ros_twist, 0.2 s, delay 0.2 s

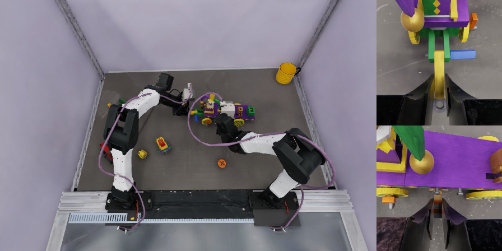R 350 -114 64, 87 3 -49, 3 -100 -1, 12. L 406 46 78, 1 -81 -59, -100 -2 2, 14. Camera -162 12 954, 49 4 -87, 0 -100 -4

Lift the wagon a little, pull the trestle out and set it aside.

right_twist: {linear: {x: -0.004, y: -0.009, z: 0.000}, angular: {x: -0.02, y: 0.01, z: -0.02}}
right_gripper: {position: 0.000}
left_twist: {linear: {x: 0.000, y: 0.000, z: 0.000}, angular: {x: 0.00, y: 0.00, z: 0.00}}
left_gripper: {position: 0.000}
